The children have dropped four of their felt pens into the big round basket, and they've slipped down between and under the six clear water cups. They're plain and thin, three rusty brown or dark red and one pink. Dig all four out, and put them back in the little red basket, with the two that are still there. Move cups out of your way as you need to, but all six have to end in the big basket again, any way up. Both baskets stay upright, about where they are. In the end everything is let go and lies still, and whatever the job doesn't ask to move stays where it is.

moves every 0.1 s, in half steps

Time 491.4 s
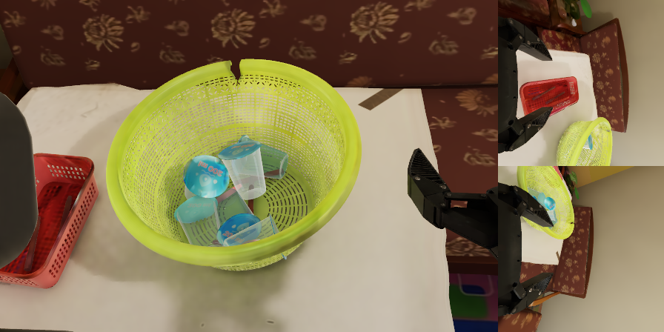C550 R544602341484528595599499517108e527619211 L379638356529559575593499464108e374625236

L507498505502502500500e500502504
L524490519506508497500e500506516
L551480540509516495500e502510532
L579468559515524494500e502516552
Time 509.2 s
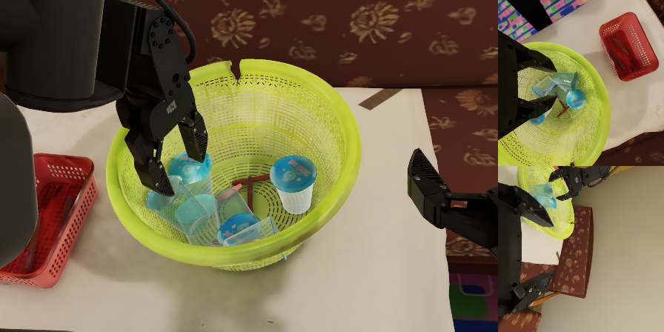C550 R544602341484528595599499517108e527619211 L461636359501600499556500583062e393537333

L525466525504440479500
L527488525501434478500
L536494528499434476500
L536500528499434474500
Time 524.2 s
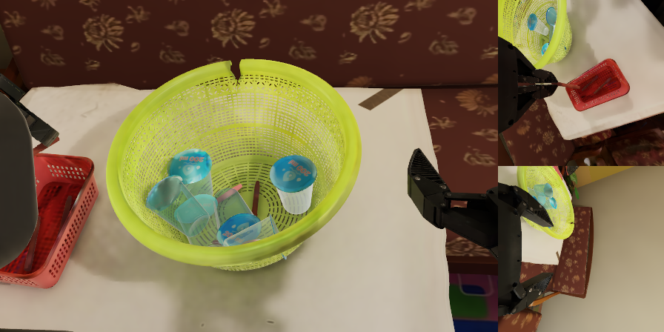C550 R544602341484528595599499517108e527619211 L412630375511595528421491560005e347551316

L436618487494474503495
L440622489495474505495
L452616488496478504495
L460608489496480502495
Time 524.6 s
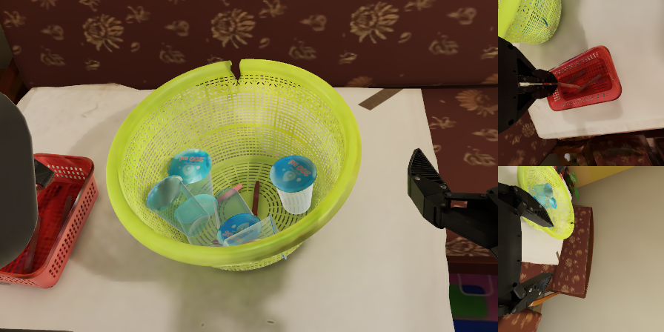C550 R544602341484528595599499517108e527619211 L401653374504596527412490546005e344560313

L475588491496490500495
L489574493
L498548496
L500534496
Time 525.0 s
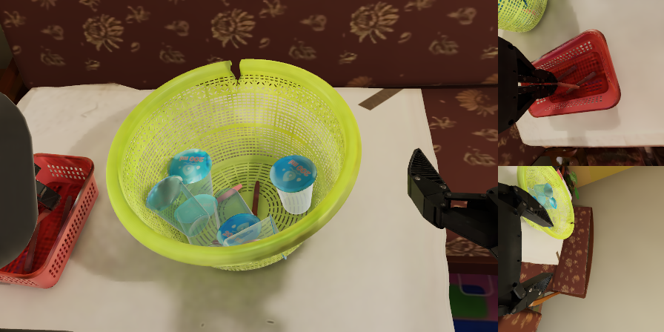C550 R544602341484528595599499517108e527619211 L399665373503596526411491544005e344565313

L500516500
L500508500
L500502500
hold
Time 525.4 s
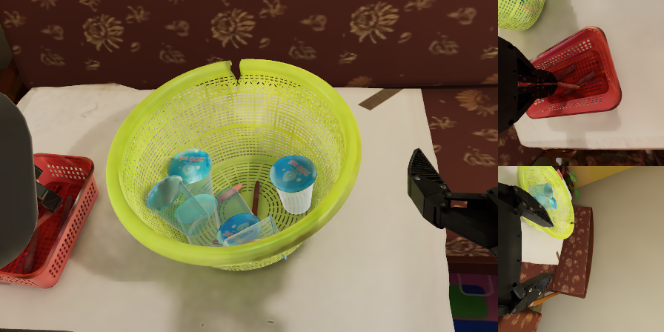C550 R544602341484528595599499517108e527619211 L399666373503597526411491544005e344566313

L500494498500496500540
L500486498500494500540
L498452500496476500540
L496418504492458501540
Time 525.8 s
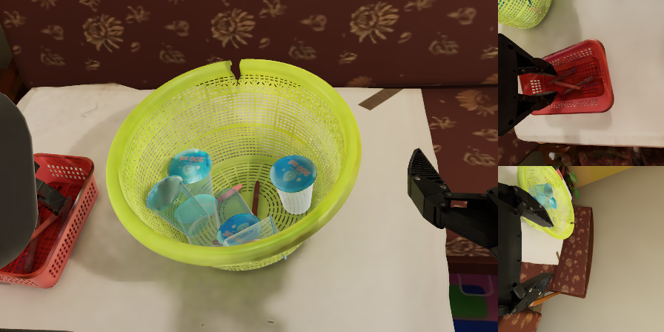C550 R544602341484528595599499517108e527619211 L398661371499597522406491533047e344564313

L495390513492444501540
L491378511490436501532
L499384510490434501518
L507396511490432501507
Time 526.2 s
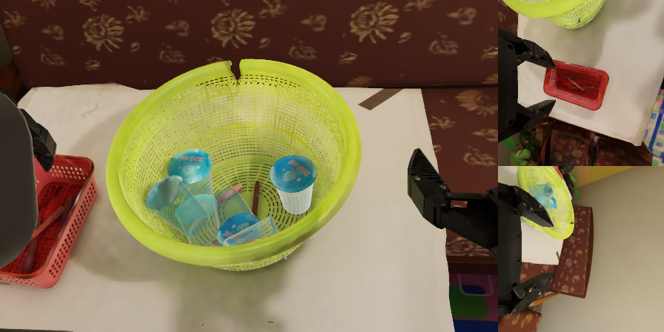C550 R544602341484528595599499517108e527619211 L397639372489599511401491487083e344558314

L529414505490432501500
L545422503490432501500
L568438498488434497500
L581446501490432497500
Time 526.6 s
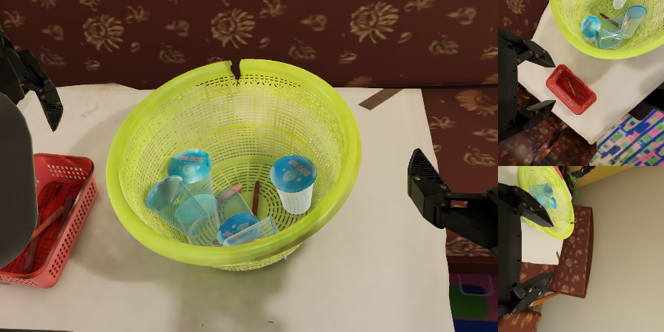C550 R544602341484528595599499517108e527619211 L407625372487599495420487441084e350554319

L603460500491432493500
L619468498493434489500e572468546
L628482495492434487500e582470547
L627488501495434491500
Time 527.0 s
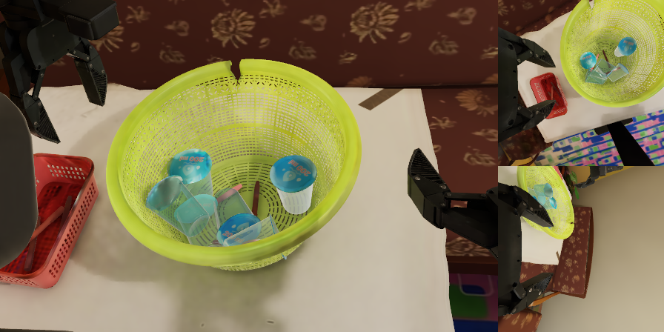C550 R544602341484528595599499517108e527619211 L430620371500599486457487411084e365551328

L629498499495434489500
L631504497494434487500
L616520492492432487500
L607532489490432487500
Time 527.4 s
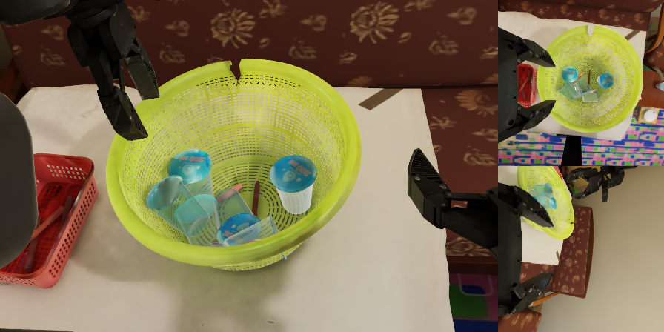C550 R544602341484528595599499517108e527619211 L454622372515598487504486401084e384557334

L593560485493454491500
L588582480495480495500
L562596479496494496500
L540594481
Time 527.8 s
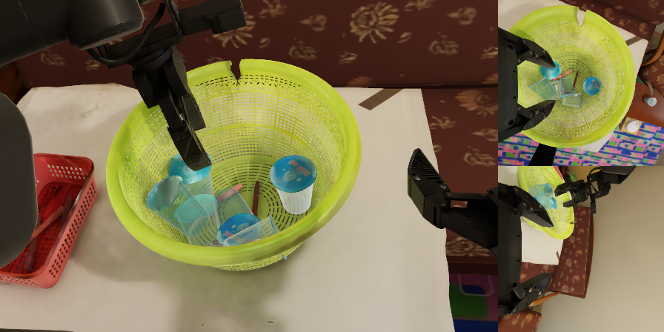C550 R544602341484528595599499517108e527619211 L469638369521597487518483403084e397570334

L522584485
L518570484
L511544493
L507528495
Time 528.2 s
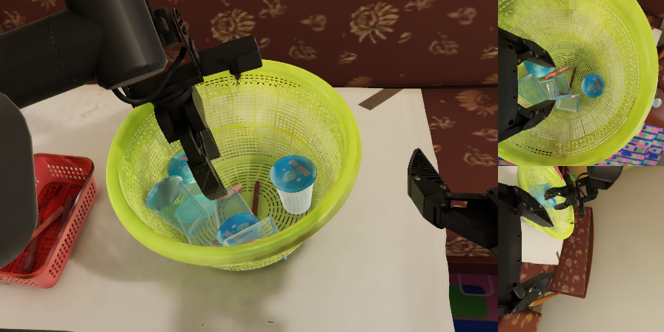C550 R544602341484528595599499517108e527619211 L472650366521597486518482403084e400578333

L504512500e502494502
L502504502e500490504
L497496506
L498498504
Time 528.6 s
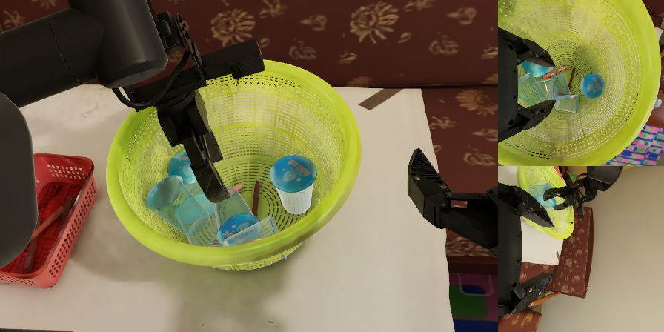C550 R544602341484528595599499517108e527619211 L473651366521597486518482403084e400578333

hold
hold
L500514498496502504524
L501528494491504509524
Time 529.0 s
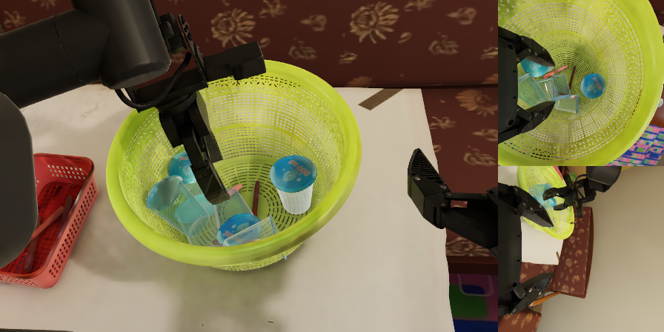C550 R544602341484528595599499517108e527619211 L473653365520597484517480404094e402577333

L503542492491504509519
L503548492493504507508
L503546490496502504500
L505542489
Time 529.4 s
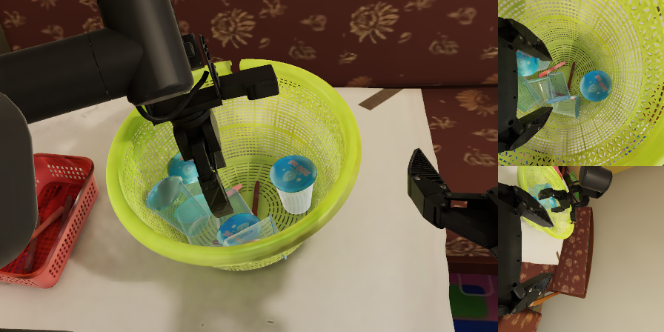C550 R544602341484528595599499517108e527619211 L473660364515597480516477404108e407578332

L505532491
L505524491e504502500
L504514496e502494502
hold
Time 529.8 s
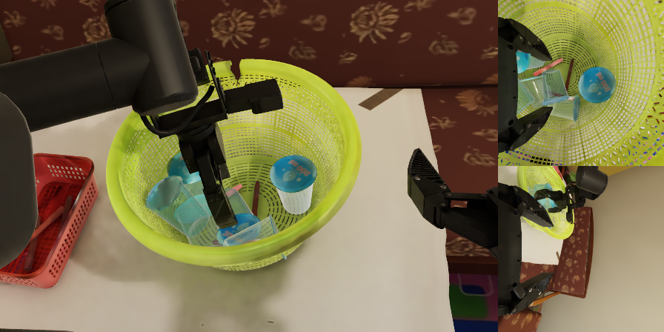C550 R544602341484528595599499517108e527619211 L474665363515597480516477404108e408580331

hold
hold
hold
L500500500500500498460
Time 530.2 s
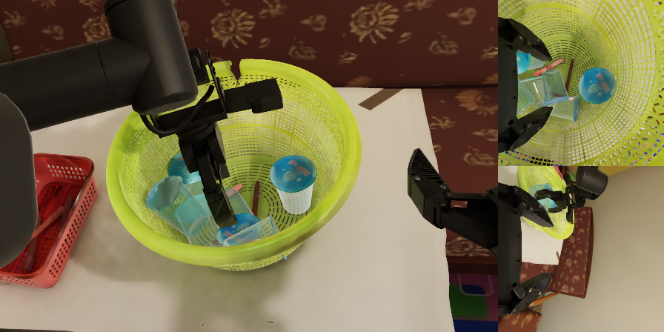C550 R544602341484528595599499517108e527619211 L474665363515597480516477404108e408580331

L500500500500500500460
L500500500498500500460
L498500502500500500460
L498500502500500500460
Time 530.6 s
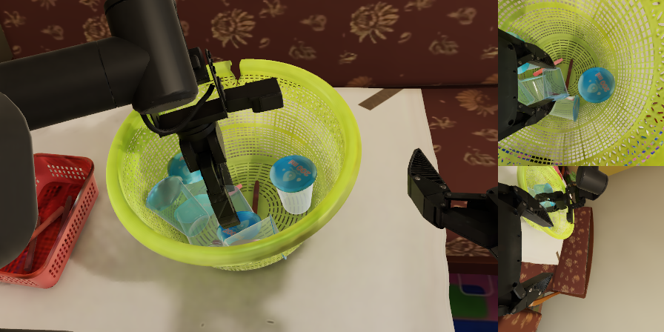C550 R544602341484528595599499517108e527619211 L474665363515597479516477404077e408579331

L498500500500500500460
L500500500500500500460
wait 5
L505488509
L510476519
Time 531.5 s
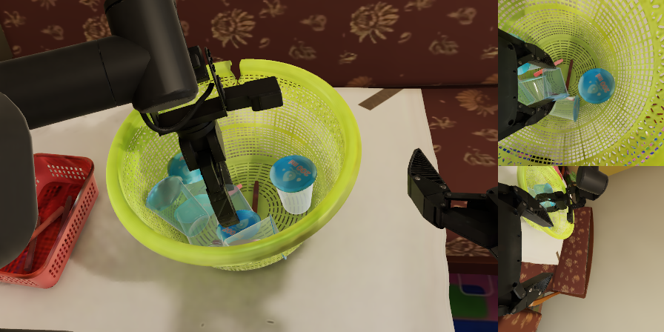C550 R544602341484528595599499517108e527619211 L474664364515597479516476404077e409579332

L519462540502494498490
L523456556502486496490
L521464562499464488490
L519474560496446482490
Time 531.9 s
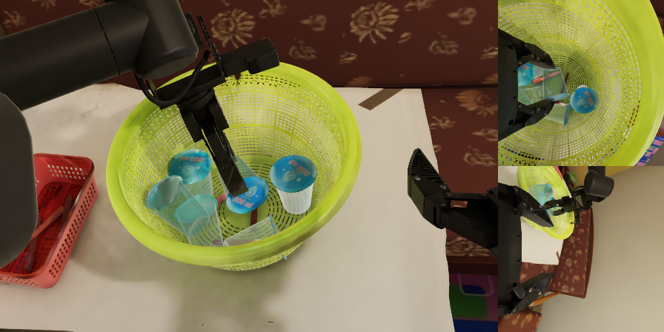C550 R544602341484528595599499517108e527619211 L478658374524596483531476408077e412575332

L522488554494438481490
L526496547494438481490
L531506541494438481490
L538514536493440479490
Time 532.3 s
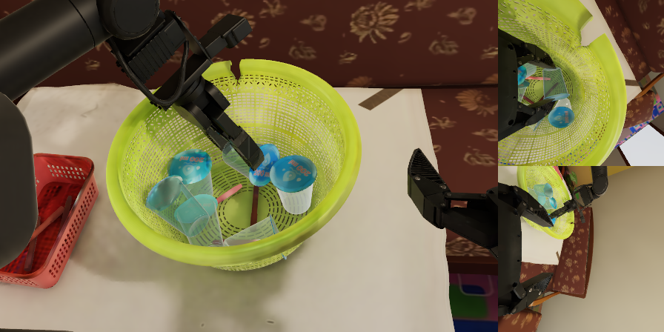C550 R544602341484528595599499517108e527619211 L482659384541591497564469430077e411577332

L541518519494450481490e481544490
L538518512494458483490
L525514509497472488490
L520508502497482490490
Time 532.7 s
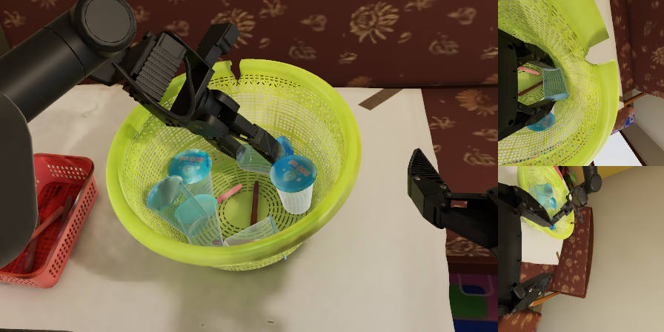C550 R544602341484528595599499517108e527619211 L488663387548587506577461449077e408585329

L514498500499492494490
L508494499
L506494501
L506494501
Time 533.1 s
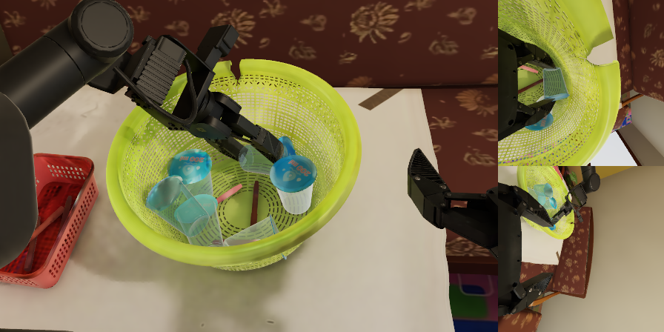C550 R544602341484528595599499517108e527619211 L488663386549587507577460451077e407587329

L506494501
L506494501
L504496502
L502496502
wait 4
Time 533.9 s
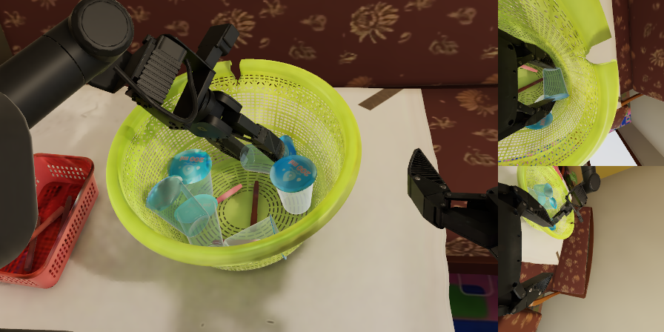C550 R544602341484528595599499517108e527619211 L489662387550586507577459451077e408587329

L500496500500500500514
L498494500500500500513
L490484499500500500511
L477478497500500502505
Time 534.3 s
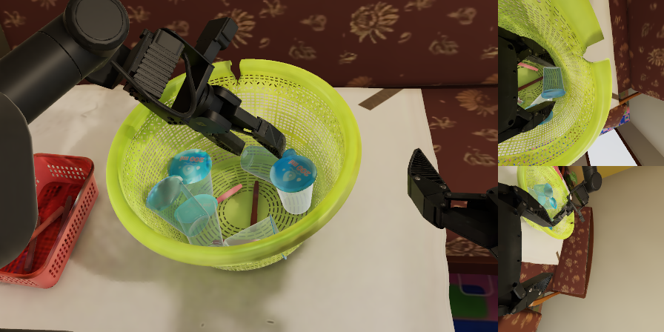C550 R544602341484528595599499517108e527619211 L489659387551586507577459451088e406586329

L460462489500502504500
L447450480500504504500e432494506
L451464480508524519500e462456519
L450492482521544540500
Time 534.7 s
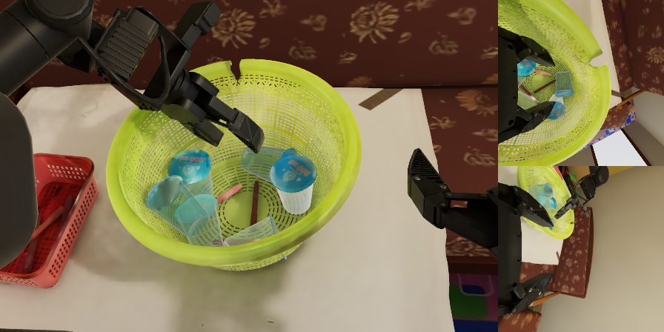C550 R544602341484528595599499517108e527619211 L481651384547588505575463446088e398583331

L465494476523552542500
L463498474521550540500
L463502476518542536500e511444511
L469504475516534530500e505450509
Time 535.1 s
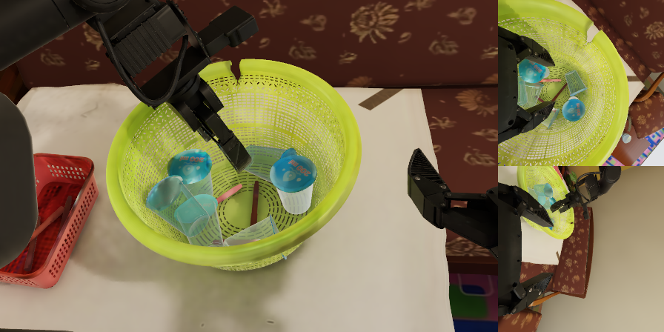C550 R544602341484528595599499517108e527619211 L476649378524597507555492417088e403571334

L468506488513522523500
L477508493508514515500
L484508498503506508500
L490506499e500486502
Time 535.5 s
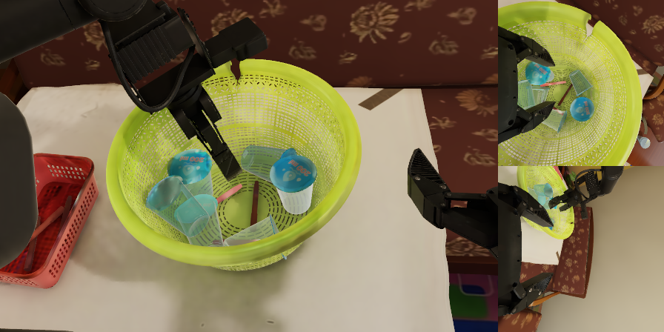C550 R544602341484528595599499517108e527619211 L473649376517598509548500412088e404567335

L490506501e500488502
L489504505
L490506503
L490506503
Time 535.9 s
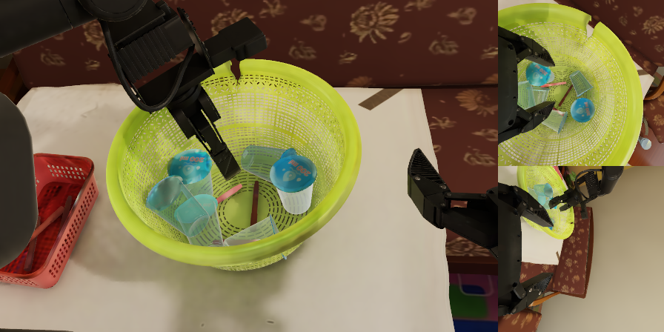C550 R544602341484528595599499517108e527619211 L473649376517598510548500412088e403566335

L494506499
L496506498
L496504498
hold
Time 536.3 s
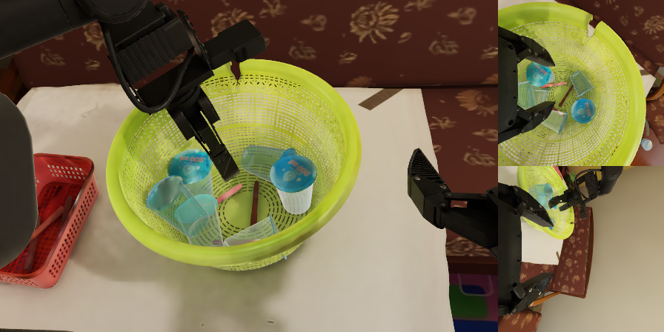C550 R544602341484528595599499517108e527619211 L472650376516598510548501412088e403566335

hold
hold
L504512504500498500460
L511526507502496500460
L515542506502496502460
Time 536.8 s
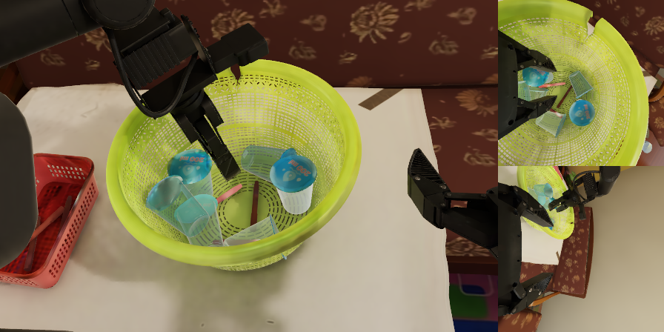C550 R544602341484528595599499517108e527619211 L473653377516598511550501413057e405567334

L513552505500496502461e522506497
L508552501500498500473e516504498
L497548506502500502483
L498534504500500500494
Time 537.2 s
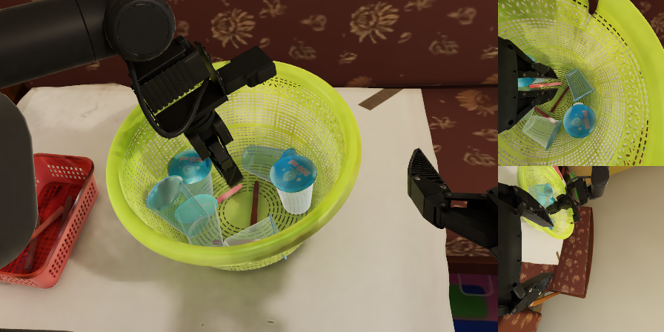C550 R544602341484528595599499517108e527619211 L474663378515598511551502414025e408569334

L502526498
L502510502
hold
hold
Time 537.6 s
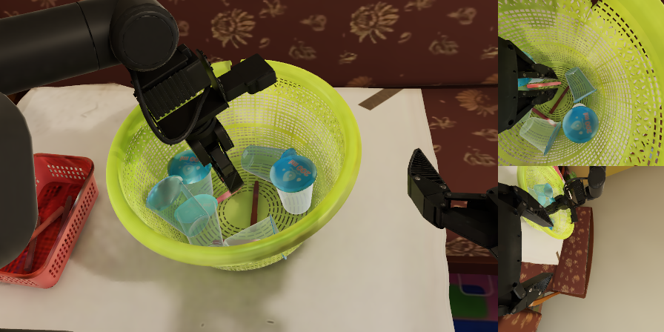C550 R544602341484528595599499517108e527619211 L474665378515598510551501414024e408571334

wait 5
L500504500
L500508500
L498512498502500500500
L498516496
L500516496
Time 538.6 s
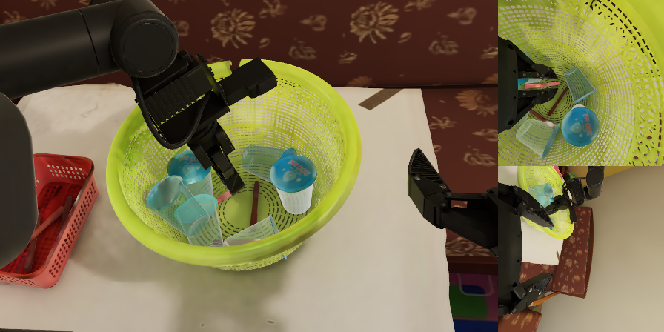C550 R544602341484528595599499517108e527619211 L475667378516598512551502414024e408572333

L500510498
L500510498
L500514498
L500512498
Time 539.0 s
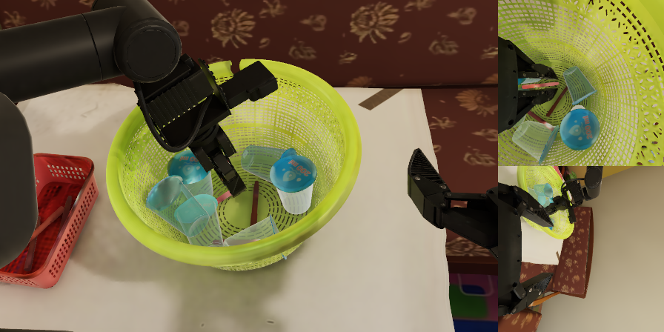C550 R544602341484528595599499517108e527619211 L475669378516598512551502414024e408572333

L500512498
L500514498
L500512498
L500508496
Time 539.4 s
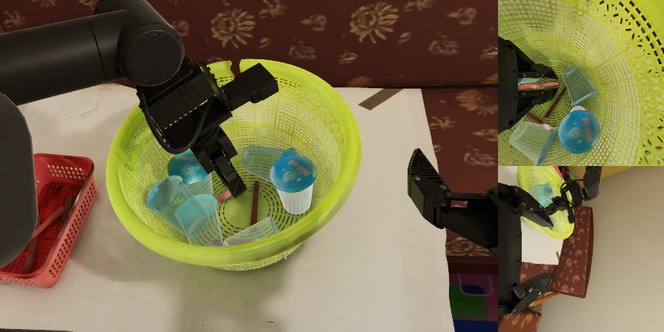C550 R544602341484528595599499517108e527619211 L475670378516598512551502414024e409573333

L500500500
hold
L500498500
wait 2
L498502498500500500494
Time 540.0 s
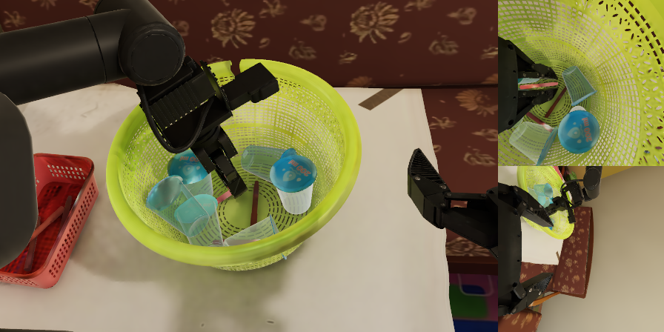C550 R544602341484528595599499517108e527619211 L475670379516598512551502414023e409573333

L498504498500500500494
L498504500500500500489
L500504498500500500489
L498504500500500500490
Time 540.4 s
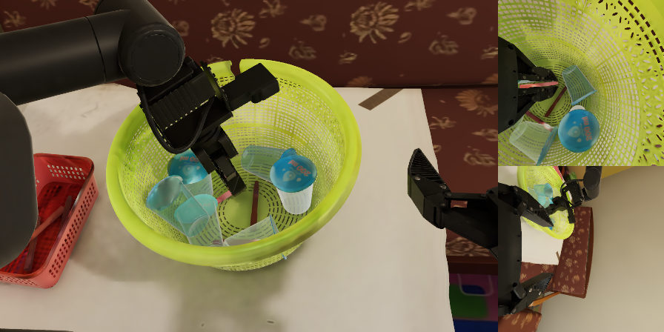C550 R544602341484528595599499517108e527619211 L475670378516598511551502414012e409573333

L496504500500500500492
L496504500500500500494
L494504503500498502495
L496504502500498502495
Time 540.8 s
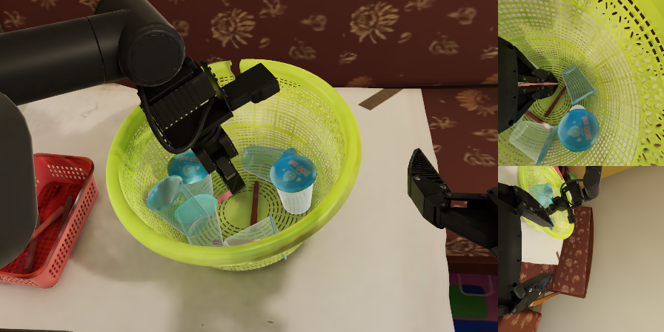C550 R544602341484528595599499517108e527619211 L476670378516598511551501414006e409573333

L496504500500500500495
L496504500500500500504
L496504500
L496504500
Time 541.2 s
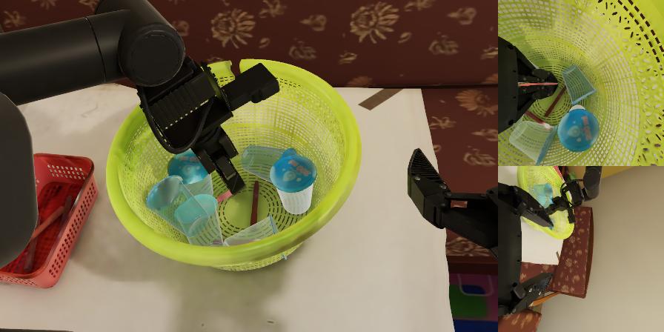C550 R544602341484528595599499517108e527619211 L476670378517598511551501414006e409573333

L496504500
L502488498502504498490
L509472493502508496494
L517458490501510494494
L525452489501510492494
